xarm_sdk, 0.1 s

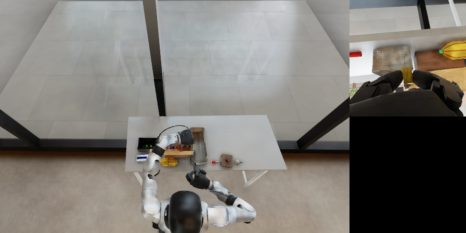R 243 -64 90, 79 13 -59, -8 99 11, 13, tips -18 89 121, -17 110 114, -53 60 56. L 389 10 156, 31 18 -93, 8 -98 -17, 12, tips 1 73 125, 0 92 128, 42 40 58. Camera -97 22 1204, 53 4 -85, 5 -100 -1
right.set_servo_cartesian([242.8, -64.1, 90.0, 169.5, 52.9, 176.1])
right.set_gripper_position(116)
right.move_thumb(-18.4, 89.3, 121.3)
right.move_index(-16.5, 109.9, 113.7)
right.move_middle(-53.3, 59.9, 56.4)
left.set_servo_cartesian([389.1, 10.1, 156.5, -169.9, -18.3, 1.2])
left.set_gripper_position(112)
left.move_thumb(1.0, 72.7, 125.4)
left.move_index(0.1, 91.6, 128.4)
left.move_middle(42.3, 40.3, 58.5)

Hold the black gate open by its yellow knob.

right.set_servo_cartesian([240.7, -63.4, 92.0, 169.0, 53.5, 176.1])
right.set_gripper_position(0)
left.set_servo_cartesian([390.5, 13.2, 156.2, -169.7, -18.2, 1.9])
left.set_gripper_position(0)
left.move_thumb(1.0, 72.8, 125.3)
left.move_index(0.1, 91.8, 128.5)
